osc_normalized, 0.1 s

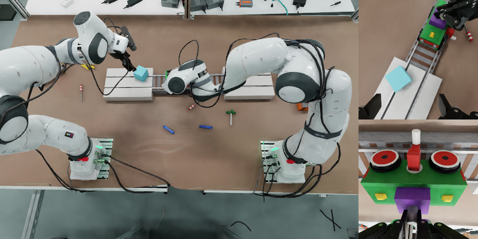R 427 38 162, 70 -2 -72, -1 100 -3, 17. L 398 279 263, 13 -28 -95, -90 -44 0, 87. Camera -248 14 1157, 36 2 -93, 1 -100 -2

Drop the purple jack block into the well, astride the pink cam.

[0.000, 0.000, -0.015, 0.000, 0.000, 0.000, 1.00, 0.000, 0.000, 0.000, 0.000, 0.000, 0.000, -0.99]
